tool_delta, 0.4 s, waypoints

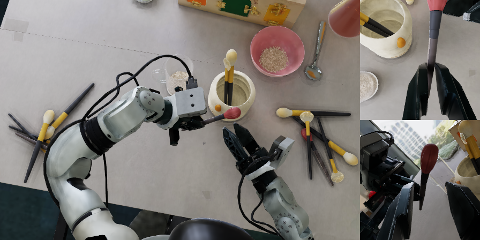R 108 755 175, -54 -8 84, 55 72 43, 34. L 42 775 197, 70 71 -1, 11 -12 -99, 9. Camera 908, 0 97 25, 100 0 0

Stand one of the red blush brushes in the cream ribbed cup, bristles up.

R496495533500503502499 L503501501499501500491
